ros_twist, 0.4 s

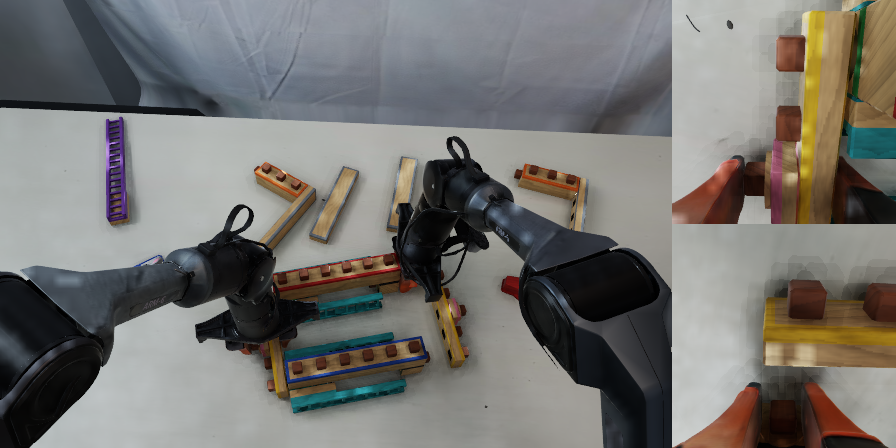R 389 -101 23, -8 16 -98, -97 -24 4, 17. L 272 107 24, -1 -2 -100, 25 -97 2, 42. Camera -7 -9 758, 55 3 -83, 5 -100 0

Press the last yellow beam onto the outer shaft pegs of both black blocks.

right_twist: {linear: {x: 0.002, y: -0.010, z: 0.037}, angular: {x: -0.01, y: 0.00, z: -0.02}}
right_gripper: {position: 0.030}
left_twist: {linear: {x: 0.004, y: 0.001, z: 0.000}, angular: {x: 0.00, y: 0.00, z: 0.02}}
left_gripper: {position: 0.000}
